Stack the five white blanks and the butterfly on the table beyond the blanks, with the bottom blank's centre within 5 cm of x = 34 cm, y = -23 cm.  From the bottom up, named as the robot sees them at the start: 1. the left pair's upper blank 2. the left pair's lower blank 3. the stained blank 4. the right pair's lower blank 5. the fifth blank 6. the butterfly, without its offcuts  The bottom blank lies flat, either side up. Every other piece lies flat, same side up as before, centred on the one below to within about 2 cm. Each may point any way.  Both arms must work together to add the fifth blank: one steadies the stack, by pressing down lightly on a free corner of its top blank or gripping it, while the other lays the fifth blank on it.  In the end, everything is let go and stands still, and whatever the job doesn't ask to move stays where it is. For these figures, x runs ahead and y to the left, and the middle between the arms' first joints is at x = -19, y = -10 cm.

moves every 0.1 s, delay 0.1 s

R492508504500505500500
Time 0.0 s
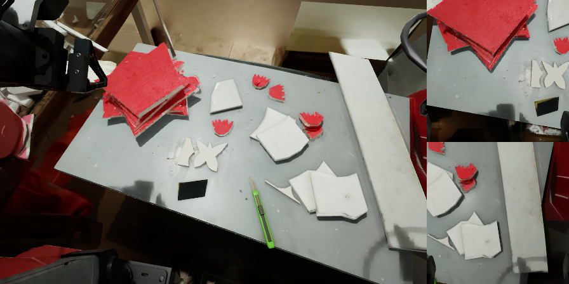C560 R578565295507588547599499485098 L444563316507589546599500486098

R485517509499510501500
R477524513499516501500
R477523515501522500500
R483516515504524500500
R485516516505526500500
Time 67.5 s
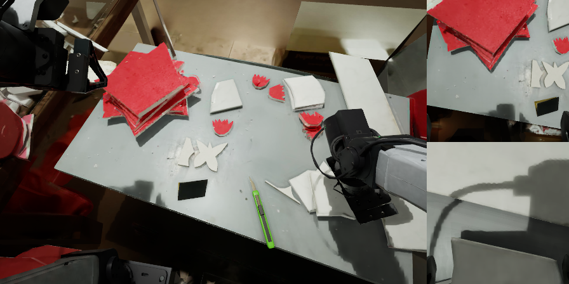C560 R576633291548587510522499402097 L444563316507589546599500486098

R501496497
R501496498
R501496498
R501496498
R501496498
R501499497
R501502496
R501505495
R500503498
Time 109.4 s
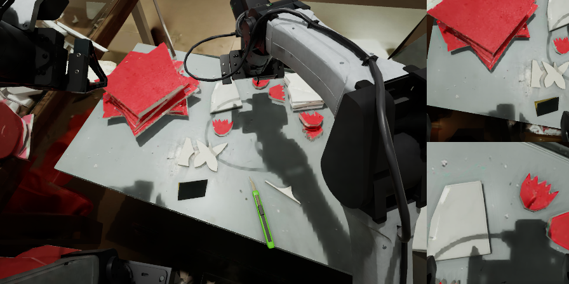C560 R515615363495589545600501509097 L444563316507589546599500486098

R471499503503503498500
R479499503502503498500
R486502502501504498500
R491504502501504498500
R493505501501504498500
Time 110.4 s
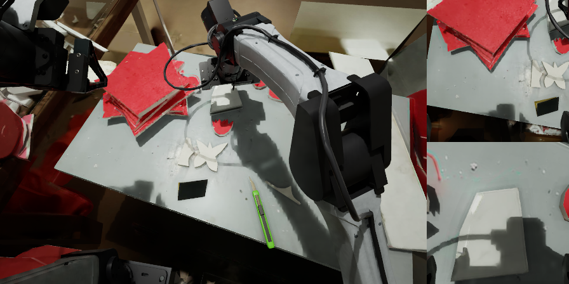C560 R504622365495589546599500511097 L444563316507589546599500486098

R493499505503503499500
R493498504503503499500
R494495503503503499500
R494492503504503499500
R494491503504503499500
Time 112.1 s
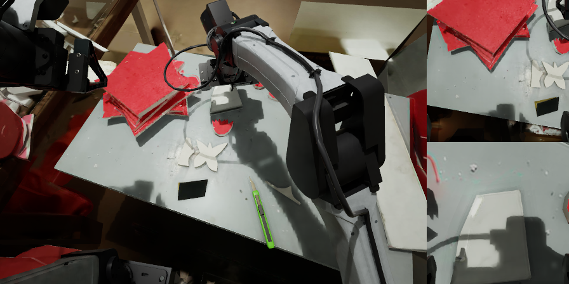C560 R503623366495589546599500510097 L444563316507589546599500486098

R495493501503502500500
R497494502502502500500
R500494503
R501494503
R502498501
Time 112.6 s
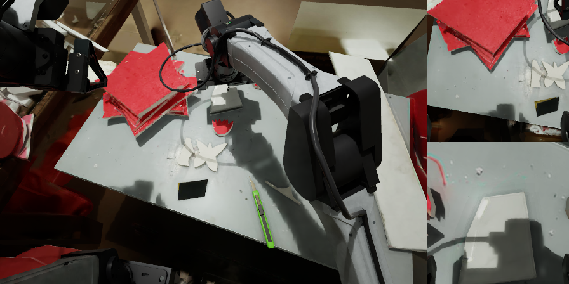C560 R501622366496588548600499509097 L444563316507589546599500486098

R502501500
R502501500
R502501500
R502501500
R502500500
R502500500
R502501500
R502501499
R502502499
R501512502
R500521504500502500500
R499524505
R499525505
R500524503
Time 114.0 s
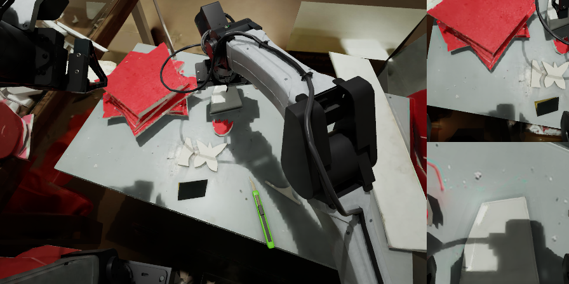C560 R501625368497587549600500508097 L444563316507589546599500486098

R500523502
R500522502499501499500
R500520502
R500518501
R500514501
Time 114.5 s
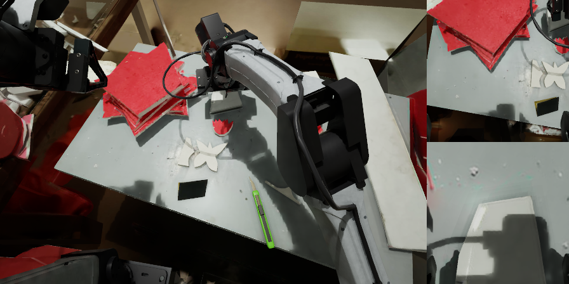C560 R501631369498587548600499507097 L444563316507589546599500486098

R500510501
R500511500
R501512498
R501511497
R501509498
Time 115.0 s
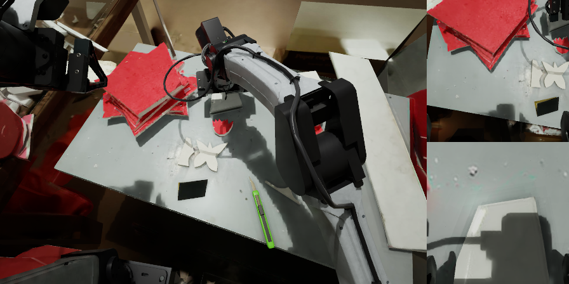C560 R501633370497587549600499507097 L444563316507589546599500486098

R501509498
R501509497
R501509497
R501509497
R501509497
R501509497
R501509497
R501509497
R501509497
R501509497
R501509497
R501509497
R501509497
R501509497
R501509497
R501509497
R501509497
R501509497
R501509497
R501509497
R501508497
R501508497
R501508497
R501508497
R501508497
R501508497
R501508497
R501508497
R501508497
R501507497
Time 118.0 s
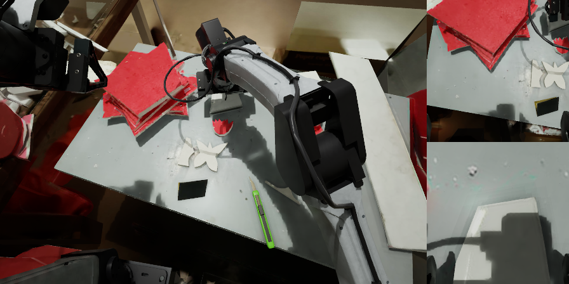C560 R501634370497587549600499507097 L444563316507589546599500486098

R500504499
hold
hold
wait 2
R500503500
R500506500
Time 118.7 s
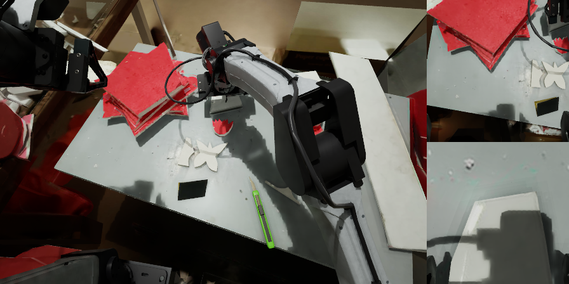C560 R501635369498587549600499506097 L444563316507589546599500486098

R500509499
R501509499
R500509499
R500509500
R500508500
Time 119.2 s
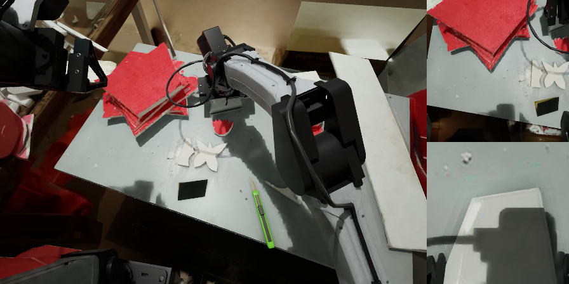C560 R501638369498587549600499506097 L444563316507589546599500486098

R500506500
R500503500
hold
hold
hold
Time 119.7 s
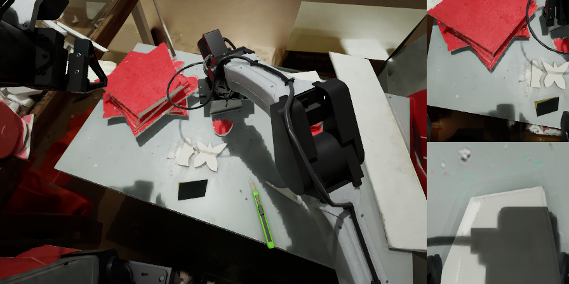C560 R501640369498587549600499506097 L444563316507589546599500486098

R500500500500500500495
R500500500500500500495
R500499501500500500492
R500499501500500500492
R500499501500500500492
R500498501500500500492
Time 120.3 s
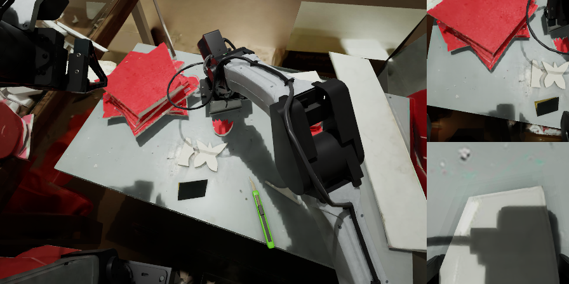C560 R501640369498587549600499506087 L444563316507589546599500486098

R499498501501500500492
R500497501501500500492
R499498501501500500495
R499498500500500500495
R499498500500500500506
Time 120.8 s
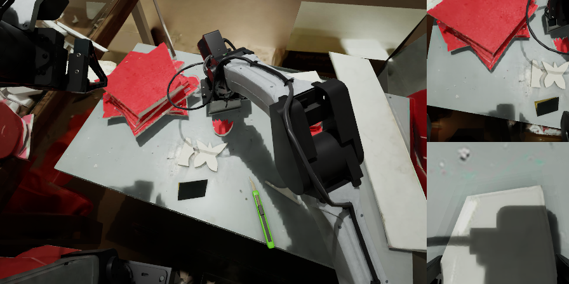C560 R501640369498587549600499506083 L444563316507589546599500486098

R500498500
R500498500
R500498500
R500498500
R500483500 L500500500500500500460
R500468500 L500500500500500500460
R500468500 L500500500500500500460
R504459500 L507503504501503499460
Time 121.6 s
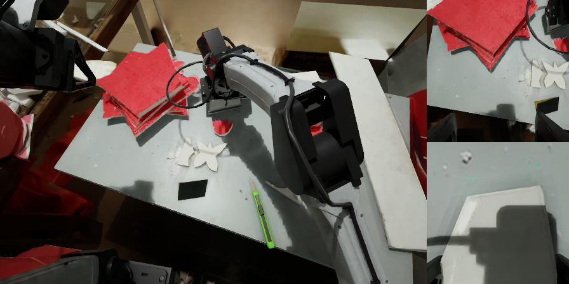C560 R501637370498587549600499506083 L444563316507589546599500486054

R509456496 L514506509502505498460
R512448495 L520509513503507497470
R525450496500501500500 L529511519505510495485
R538458495499502500500 L535512525507512494500
R549465493498503500500 L539512529509514492500
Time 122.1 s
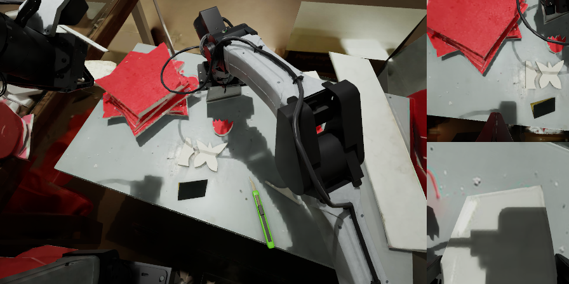C560 R501627370498587550600499506083 L449567319512589545598498478000

R544464496 L531508525508511493500
R542462497 L531507526509511493500
R539462495502499502500 L535509528509512493500
R541464494503498502500 L541514531509515492500
R532464499504498503500 L533511526507512493500
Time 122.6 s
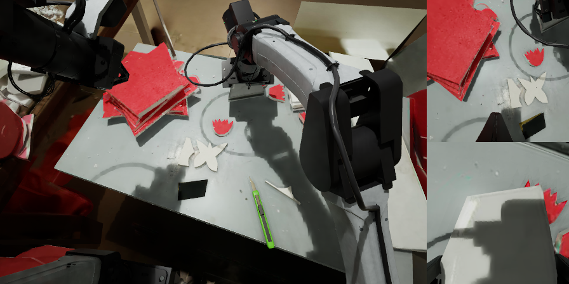C560 R517626369503589545600497500083 L460571325523584549594494466000

R534462503506499503500 L534510527508513493500
R535461505507499503500 L537509528509514493500
R540462502506498503500 L543512530510517493500
R533462503506498503500 L535510525508514494500
R534461503507498503500 L535510525508514494500
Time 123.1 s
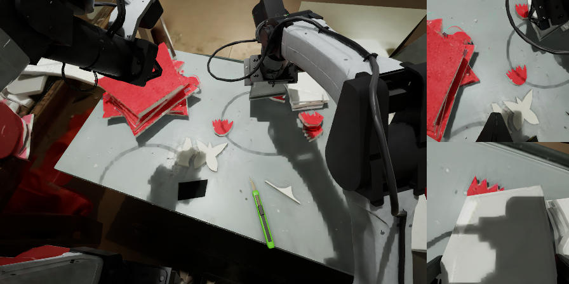C560 R533625368505590543600496496083 L473578334537579549586489451000

R535462502507498503500 L537509526509514493500
R539462500506498503500 L543512528510517492500
R532463502507498503500 L535511522508514493500
R532464502507498503500 L536510522508514493500
R531466500506497502500 L538508523510515493500
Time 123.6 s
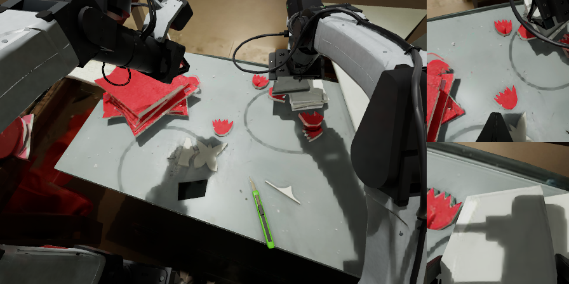C560 R548622368507590544600496492083 L484583341549573547578487439000

R534466500506497502500 L544512526510517492500
R529466500506498502500 L536510521508515494500
R523472500506498502500 L536510521509515493500
R514478500506497502500 L538506522510516492500
R511484500507496502500 L545506526511518491500
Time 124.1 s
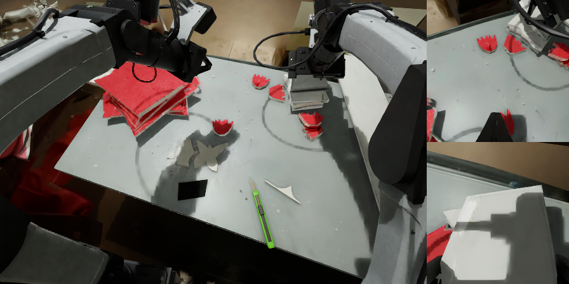C560 R559623368508590543599496489083 L496590349560568543567486428000

R508481501507496503500 L538503521510515493500
R508476503508497502500 L538499522511515492500
R506471506509497502500 L540495523513516491500
R503473505509497502500 L545498528513518490500
R502473504508497502500 L538500521511515492500
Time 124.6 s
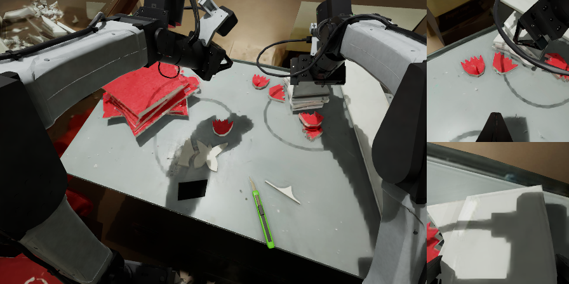C560 R561628367507590542599497490083 L508596356570561537555487417000

R502470503507497502500 L538503519510515492500
R503467505508497502500 L539501519511516491500
R502467504508497502500 L545502525512518490500
R502467504507497502500 L537502518510515492500
R503468503507497502500 L536506515509515492500
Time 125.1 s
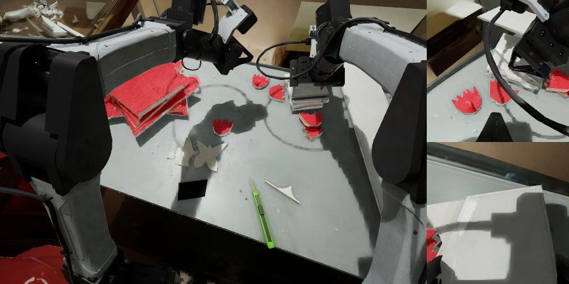C560 R561629368507590543599497490083 L520601365580553530541490409000

R502468503507497502500 L538507515509516492500
R502467503507497502500 L543509520510517491500
R503468503507497502500 L535510513508514493500
R503468503507497502500 L532518507506513494500
R503468503507497502500 L530521505506511495500
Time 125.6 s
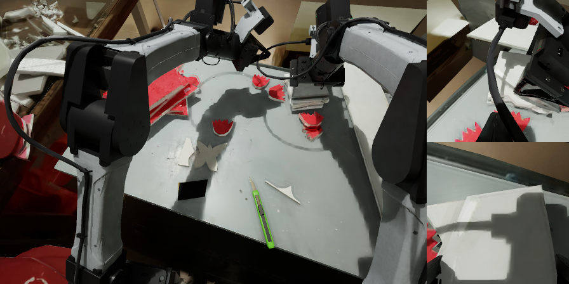C560 R561629368507590543599497490083 L531605372586546522528494404000

R503468503507497502500 L531521508506510495500
R503468503507497502500 L527521505505509496500
R503470503506497502500 L522520502504507496500
R501477502505498501500 L518516500504505496500
R499489501 L515513500504505496500
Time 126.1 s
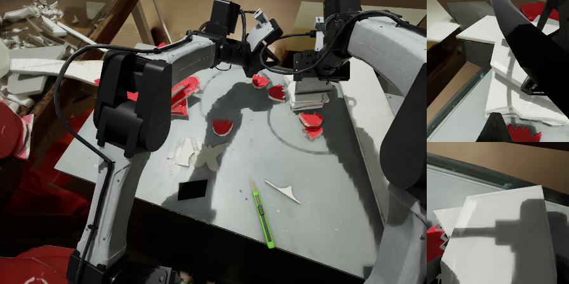C560 R562622368505588547600499492083 L539614375589543517520495402000

R498498500 L514513500503504497500
L513514500502504497500
L513513500502504498500
L513511500502503497500
L513510499502503497500
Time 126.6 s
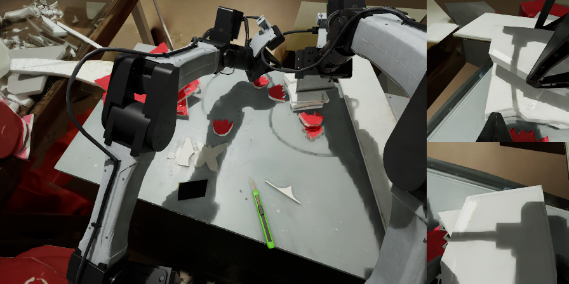C560 R562621368504587548600499492083 L542618375589542516519497402000

L512511499502503498500
R499498500 L510512499501503498500
R499498501 L509511499501503498500
L508508500501502498500
R499498500 L508505500501502498500
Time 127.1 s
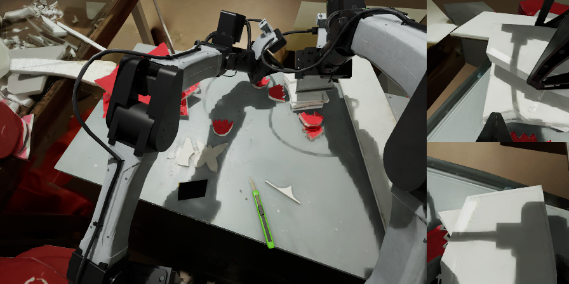C560 R562621368504588548600499493083 L543620375590542516518497402000

L508504500501502498500
R499498501 L508504499501502498500
R499498500 L508504499501502498500
L507505499501502498500
R499498501 L507505499501502498500
L507505499501502498500
L507505499
L507506499
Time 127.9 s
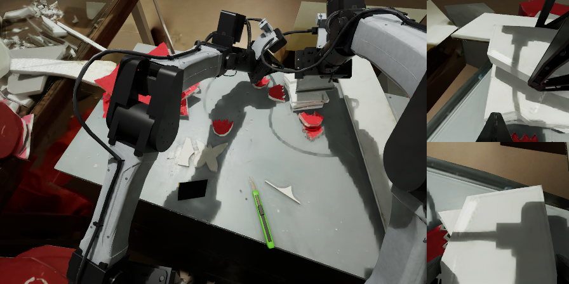C560 R562621368504588548600499493083 L543620375590541516518498402000

L507506499
R499501501 L512507499
R499503501 L517507500
R500503501 L517508500
R500506500 L517510500
R500508499 L514512501
R499509499 L513513503
R499508500 L512513503
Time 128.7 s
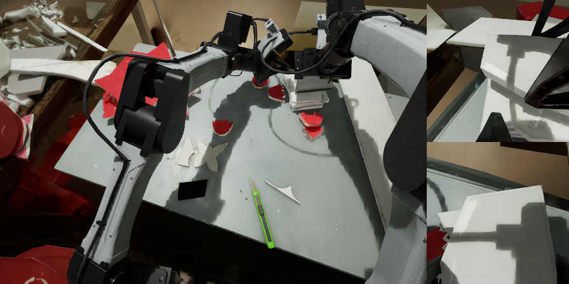C560 R562622369504587549600499493083 L547620375591540515517499401000

R499508500 L512514502
R499509500 L512515501
R499509499 L511514501
R500507500 L509512501
R500507499 L507510501
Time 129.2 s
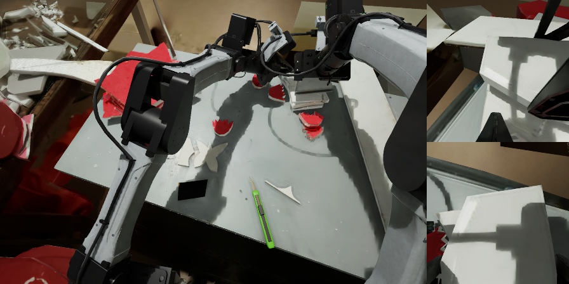C560 R562623369504587549600499493083 L550622376590540515516499401000

R500507499 L506508501
R499507499 L506508501
R499506499 L506508501
R500506499 L506508501
R500506499 L506508501
R500506499 L505508501
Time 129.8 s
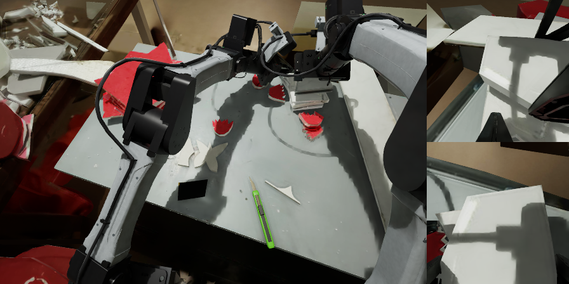C560 R562623369504587549600499493083 L550623376590540515517499401000

R499506499 L503505500
R499506499
R499506499 L501497502
R500506499 L501497501
R500506499 L500498501
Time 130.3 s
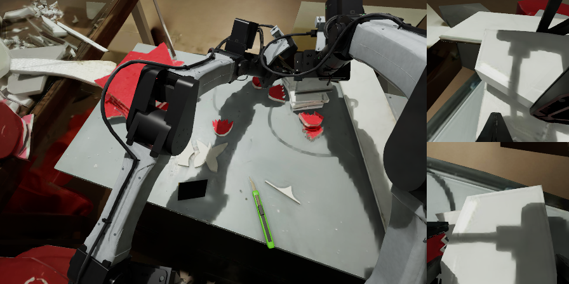C560 R562623369504587549600499493083 L551625375590540514517498401000

R500506499
R500505499
R500505499
R500505499
R500505499
R500505499
R499504500
R499504500
R500504500
R500504500
R500504500
R500504500
R500504500
R500504500
R500504500
R500504500
R500505500 L500505500
R500507500 L500508501
R500507500 L500509501
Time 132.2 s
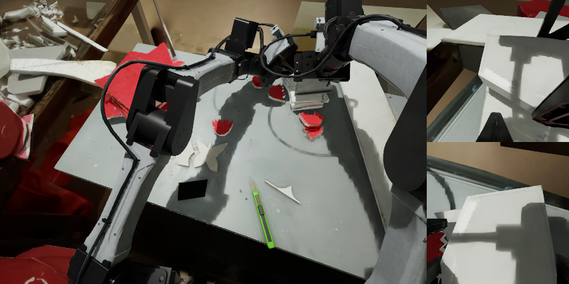C560 R562623369504587549600499493083 L551625376591539515517499401000

R500509499 L500512501
R500510499 L500515500
R500511499 L500514500
R500510499 L500514500
R500510499 L500515499
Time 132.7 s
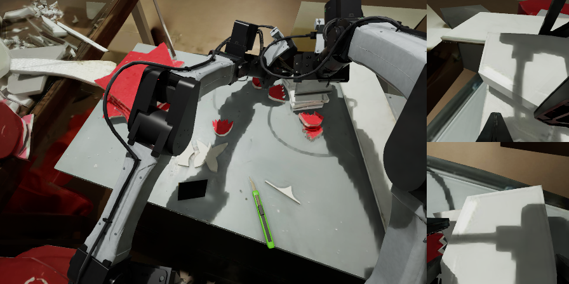C560 R562624369504587550600499493083 L552626376591539515517499401000

R500510499 L500514499
R500509499 L499513499
R501508500 L499512499
R501508499 L499511499
R500508499 L499510499
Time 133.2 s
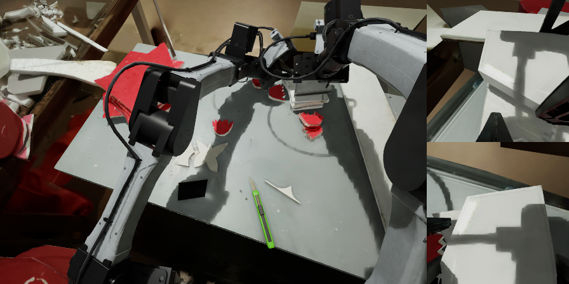C560 R562625369504586550600499493083 L552628376591539515517500401000

R500508499 L499511499
R500508499 L499510498
R501508499 L499511499
R501508499 L499510499
R500508499 L499510499
R500508499 L499510499
R500508499 L499510499
R500508499 L499510499
R500508499 L499509499
R500508499 L500506499
R500508499 L499505499
R500508499 L499505499
R500507499 L499505498
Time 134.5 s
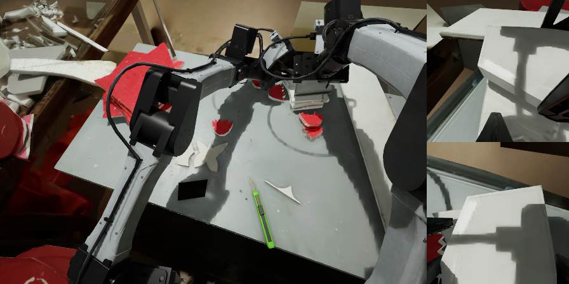C560 R562625369504587550600499493083 L552629376591539515517500401000

R500506499 L499505499
R500503499 L499505499
L499505498
L499505498
L499505498
L499505498
R500504500 L499506498
R500506500 L499506498
R500506500 L499506498
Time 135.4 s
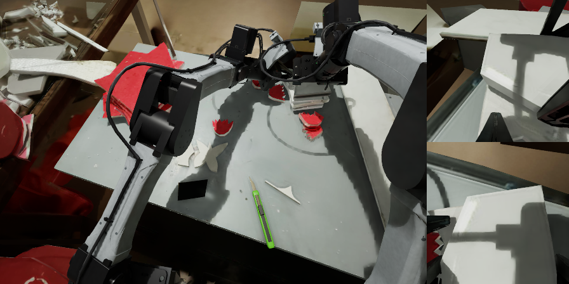C560 R562627369504587549600499493083 L552629376591539515517500401000

R500508500 L499506498
R500508501 L499506498
R500508501 L499506498
R500508501 L499506498
R501505501 L499506498
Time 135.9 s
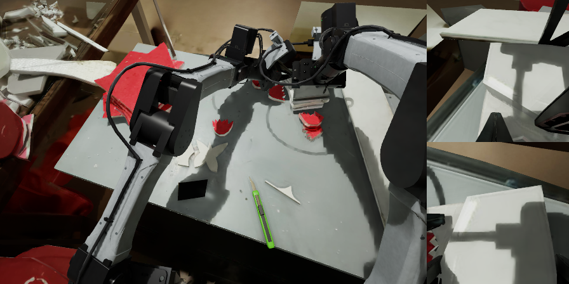C560 R562630368504587548600499493083 L552629376591538515517500401000

R500502501 L499505498
L499505498
L499505498
L499505498
L499505498
L499505498
L499505499
L499505499
L499505499
L499505499
L499505499
L499505499
R500500500500500500516 L499505499
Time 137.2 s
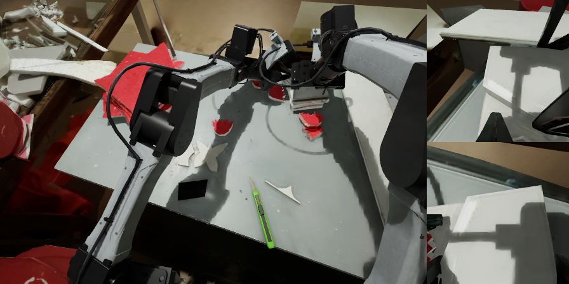C560 R562631368504587549600499493082 L552629376591538515517500401000

R499499500500500500516 L499504499
R499499500500500500510 L499504499
L499504499
L500503499
L500503499
L500503499
L500503499
L500503499
L500503499
L500503499
L500503499
L500503500
L500503499
L500503499
L501488501
L503473503
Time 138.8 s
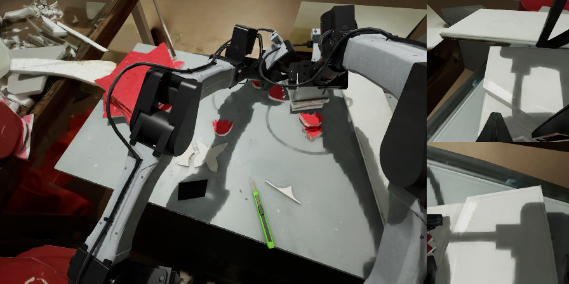C560 R562631368504587549600499493097 L552629376591538515517500401000

L503473503
R500484501 L500453504500499500500
R500468503 L498431507503497499500
R497457501 L485428504505493499500
R497463501 L487430506509493497500
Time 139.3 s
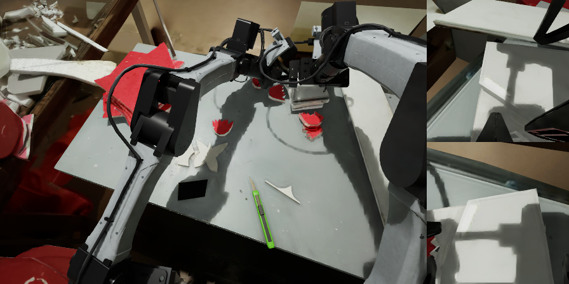C560 R562627369504587549600499493097 L551628375588546512518490402000

R493467493 L478427502511491496500
R493471495 L486426508515493494500
R495472498 L492426512517495492500
R498473502504501500500 L501423518520497491500
R500474501504501500500 L504424518520499490500
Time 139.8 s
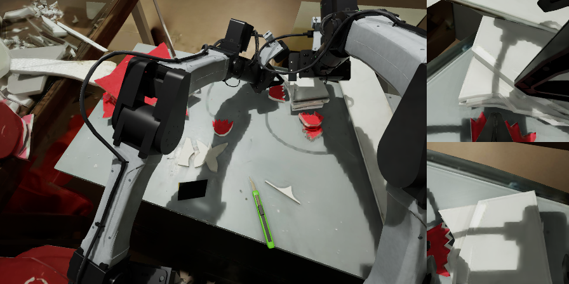C560 R560623368504589546600499493097 L544629371584553514526483405000

R501475501504501500500 L504424517520499490500
R500475501504500500500 L504424517520499490500
R500475501504500500500 L504424517520499490500
R500475501504500500500 L504424517520499490500
R500475501504500500500 L504424516520499490500
R500475501504500500500 L504424516520499490500
R500475501504500500500 L504427515519500491500
